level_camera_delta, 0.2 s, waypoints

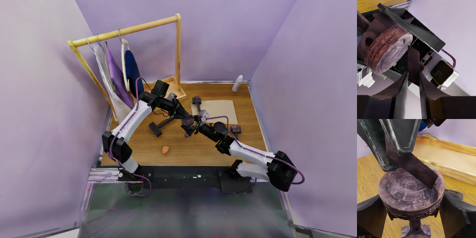R 46 735 394, -82 -2 58, 58 1 82, 70. L 45 663 387, 86 50 -8, 48 -75 46, 16. Camera 976, 0 87 49, 100 0 0

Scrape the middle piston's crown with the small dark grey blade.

R498491499503499503460 L503488503502499504484
